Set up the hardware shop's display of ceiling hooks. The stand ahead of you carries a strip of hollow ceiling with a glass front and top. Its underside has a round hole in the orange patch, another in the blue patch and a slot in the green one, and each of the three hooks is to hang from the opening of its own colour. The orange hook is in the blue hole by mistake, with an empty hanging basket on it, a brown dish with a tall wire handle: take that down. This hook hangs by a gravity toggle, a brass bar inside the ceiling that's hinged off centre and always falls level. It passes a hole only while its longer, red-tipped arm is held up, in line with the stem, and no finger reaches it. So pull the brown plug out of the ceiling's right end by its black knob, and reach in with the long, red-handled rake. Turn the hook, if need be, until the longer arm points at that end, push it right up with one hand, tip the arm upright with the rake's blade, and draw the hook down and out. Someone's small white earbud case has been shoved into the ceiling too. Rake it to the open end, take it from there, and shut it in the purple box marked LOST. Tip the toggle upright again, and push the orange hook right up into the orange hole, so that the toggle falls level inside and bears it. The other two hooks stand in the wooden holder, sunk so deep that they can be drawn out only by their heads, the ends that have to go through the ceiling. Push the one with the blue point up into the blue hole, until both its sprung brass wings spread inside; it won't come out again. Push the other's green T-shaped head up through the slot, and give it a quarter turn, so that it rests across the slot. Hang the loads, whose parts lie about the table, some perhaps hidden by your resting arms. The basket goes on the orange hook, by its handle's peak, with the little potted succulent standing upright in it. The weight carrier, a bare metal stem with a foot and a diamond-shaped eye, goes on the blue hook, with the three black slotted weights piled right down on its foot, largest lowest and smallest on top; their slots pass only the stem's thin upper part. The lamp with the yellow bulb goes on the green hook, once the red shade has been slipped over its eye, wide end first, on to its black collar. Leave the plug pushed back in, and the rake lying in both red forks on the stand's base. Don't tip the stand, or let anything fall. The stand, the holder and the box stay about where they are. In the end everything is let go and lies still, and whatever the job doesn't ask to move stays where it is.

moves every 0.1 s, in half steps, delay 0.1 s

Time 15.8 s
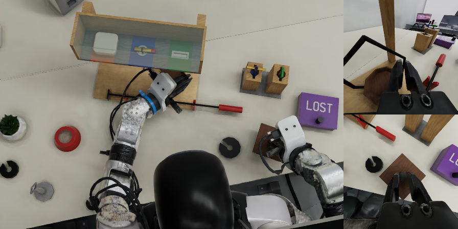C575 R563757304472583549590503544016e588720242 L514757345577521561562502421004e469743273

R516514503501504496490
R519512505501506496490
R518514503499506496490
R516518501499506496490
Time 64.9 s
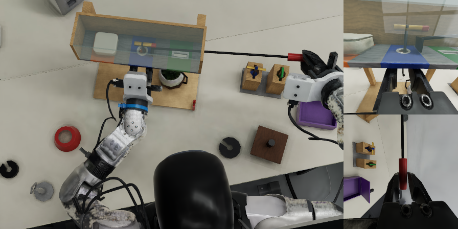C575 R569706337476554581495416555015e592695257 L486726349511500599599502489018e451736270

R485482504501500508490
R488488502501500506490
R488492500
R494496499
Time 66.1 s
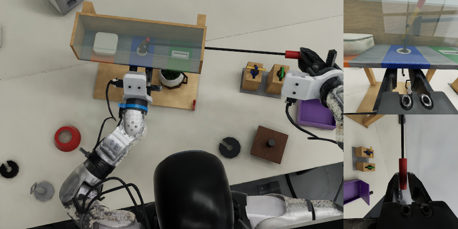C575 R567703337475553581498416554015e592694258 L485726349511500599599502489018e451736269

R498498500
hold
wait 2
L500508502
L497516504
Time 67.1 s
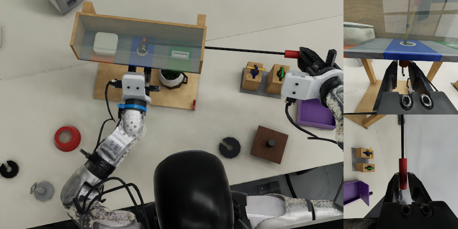C575 R567703337474553581499416554015e592694258 L484729349510500600600501490019e451737269

L504534499
L502546498
L502566498493500505490
L500586498489500506490
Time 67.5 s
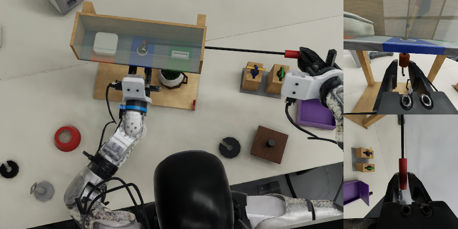C575 R567703337474553581499416554015e592694258 L485730350510494599599499489019e453739268

L499598496485500506490
L497612495479498503490
L488600496475496490490
L478596497469494479490
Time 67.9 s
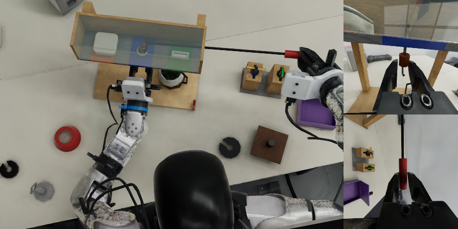C575 R567703337474553581499416554015e592694258 L485730351511483598599495488019e456741267

L466590497464492470490
L458588499461488463490
L454580499464488460490
L465498501493490452490
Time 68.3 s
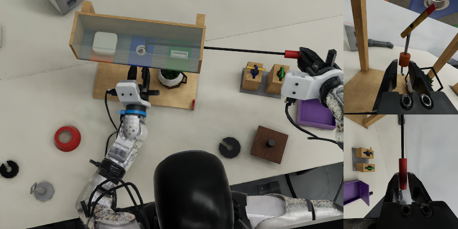C575 R567703337474553581498416554015e592694258 L480743351506500600597477494019e458744265

L483478503502496450490
L483486503498494451490
L482486501498494451490
L484486501499496453490
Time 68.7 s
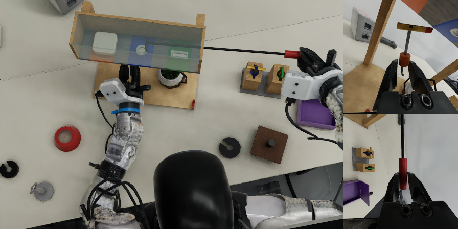C575 R567703337474553581498416554015e592694258 L475741352499500600587450501019e459745264

L492490501499498467490
L496492499500500474490
L496492499500500474490
L496492499499498471490
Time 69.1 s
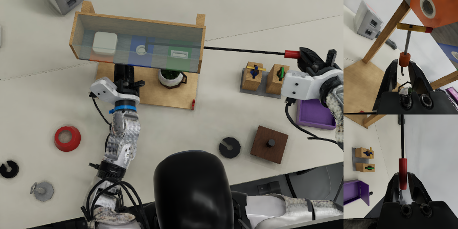C575 R567703337474553581498416554015e592694258 L471740352496501600575434504019e461745263

L500494500499500480490
L500496500499500480490
L498496500500500476490
L502494500499500480490
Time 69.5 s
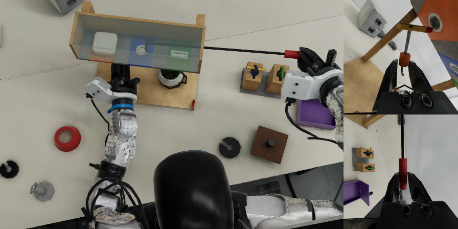C575 R567703337474553581498416554015e592694258 L469739352494503600565424506019e461746264

L506496499500502488490
L511498498
L512498498
L514500498
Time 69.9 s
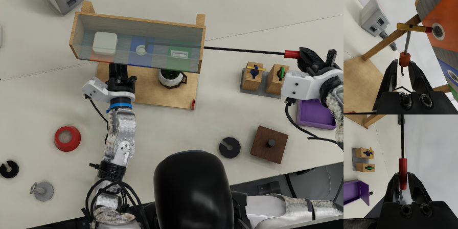C575 R567703337474553581498416554015e592694258 L468738353493503600559420507019e462746264

L512500498
L512500498
L512500498
L512500498
L512500498
L512500498
L508502499
L504502499
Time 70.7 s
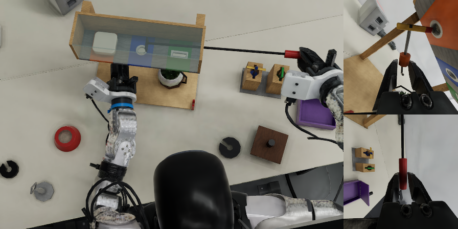C575 R567703337474553581498416554015e592694258 L469738352494503600559419506019e462746264

L504502499
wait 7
R483512503501500506490
R464522508502500514490
R442526509500500514490
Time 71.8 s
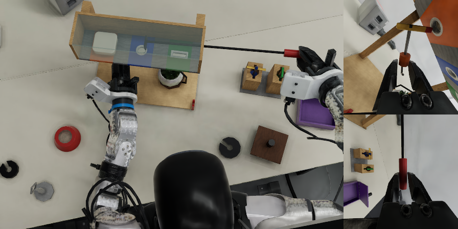C575 R565703338473551582500415553015e591694259 L470738352494503600559419506019e462746263

R430520509497502508490
R426514508
R428512509
R459510506
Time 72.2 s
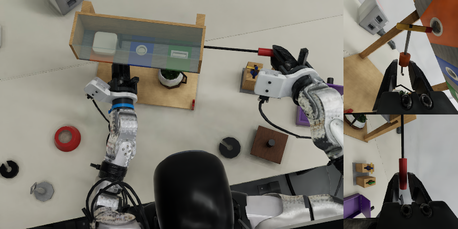C575 R552705340470550582502415553015e590690263 L470738352494503600559419506019e462746263

R467510505497504504490
R469506505499504504490
R461506506
R481504505
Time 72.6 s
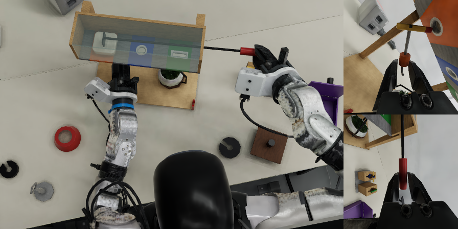C575 R544707340470550581503415553015e587686268 L470738352494503600559419506019e462746263

R487502504
R487502504
R483502503
R491498505
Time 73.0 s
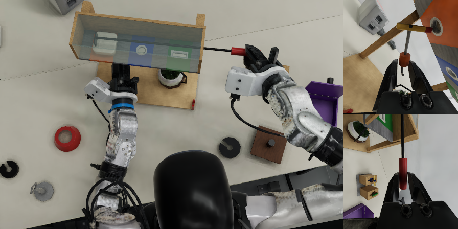C575 R540707341470550581504416554015e585684271 L470738352494503600559419506019e462746263

R495498505
R493498505
R491498507
R491498507
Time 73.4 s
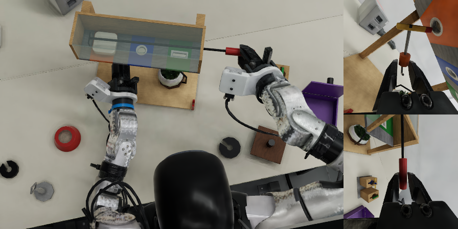C575 R537708341469550581503416554015e583682273 L470738352494503600559419506019e462746263

R495498505
R503498507
R509498506
R509498506
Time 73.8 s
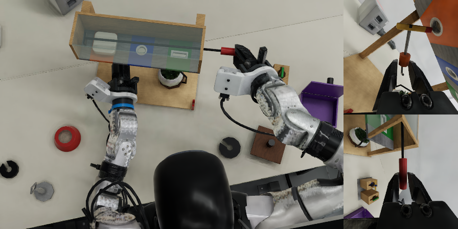C575 R535708341469550581503416554015e582681274 L470738352494503600559419506019e462746263

R509498506
R509498506
R509498506
R509498506
R509498506
R507498505
R506500503
hold
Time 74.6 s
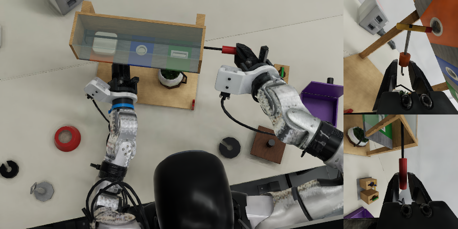C575 R535707341470550581504416554015e582681274 L470738352494503600559419506019e462746263

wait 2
R500496500500502490490
R500492502497502481490
R508490499497500481490
R520486501502500488490
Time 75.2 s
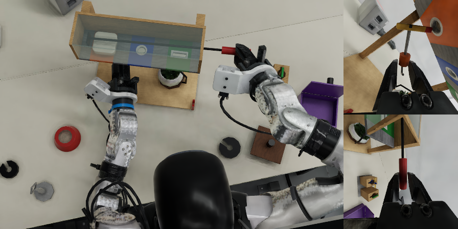C575 R535707341474553580499417555015e581680274 L470738352494503600559419506019e462746263

R531488499503500494490
R533494495
R544496493
R550496492
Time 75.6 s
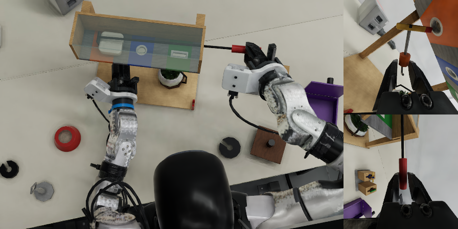C575 R541706341476554581498416555015e584682272 L470738352494503600559419506019e462746263

R554496492
R554496490501496494490
R558496493
R558494493
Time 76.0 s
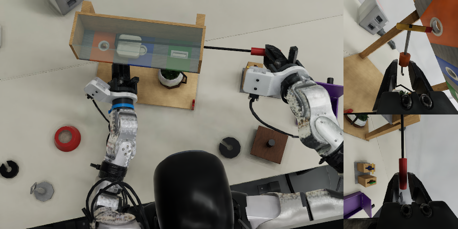C575 R552705340476554581498416555015e589688266 L470738352494503600559419506019e462746263

R556496493
R558496493
R558496491
R558496491
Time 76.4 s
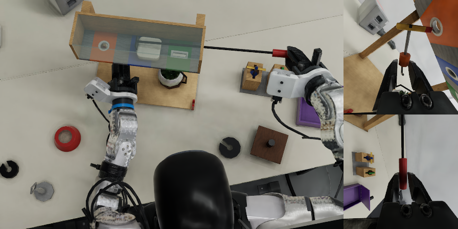C575 R562705338476553581498416554015e591694260 L470738352494503600559419506019e462746263

R556496491
R550496492
R535498496
R527498496
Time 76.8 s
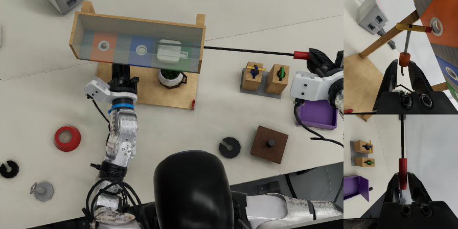C575 R573704337476553581498416554015e592697257 L470738352494503600559419506019e462746263

R523498496
R521500495
R515500496
R511500496
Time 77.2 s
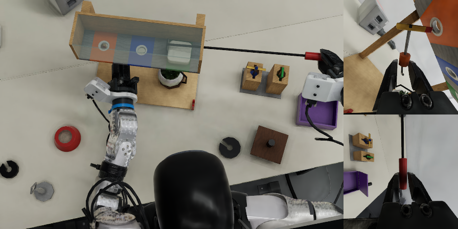C575 R578704337476553581497416554015e592698257 L470738352494503600559419506019e462746263

R509500495
R509500497
R509498497
R509500497
